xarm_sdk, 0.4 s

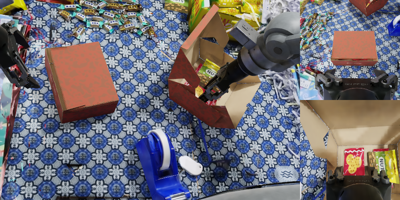R 463 -204 22, 5 28 -96, 76 -64 -14, 64. L 467 220 132, 11 -51 -85, -98 -21 0, 101. Camera 7 217 855, 45 -28 -85, -13 -96 25
right.set_servo_cartesian([462.9, -204.2, 22.3, -171.6, -14.1, 47.8])
right.set_gripper_position(537)
left.set_servo_cartesian([466.8, 220.3, 132.4, 179.7, -31.3, -77.5])
left.set_gripper_position(845)

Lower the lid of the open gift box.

right.set_servo_cartesian([464.6, -206.9, 24.7, -171.8, -14.2, 47.6])
right.set_gripper_position(528)
left.set_servo_cartesian([466.7, 220.2, 132.3, 179.7, -31.3, -77.6])
left.set_gripper_position(850)
